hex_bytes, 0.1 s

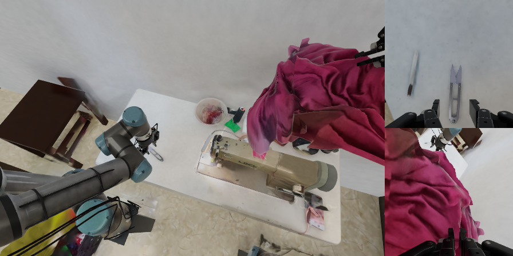R 331 281 291, -29 85 44, -29 -52 80, 10. L -202 917 349, 1 100 -1, 61 0 79, 46. Camera 996, 0 89 45, 100 0 0

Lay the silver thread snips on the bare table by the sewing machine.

800800800800800800FFD8048057F78008008007AE
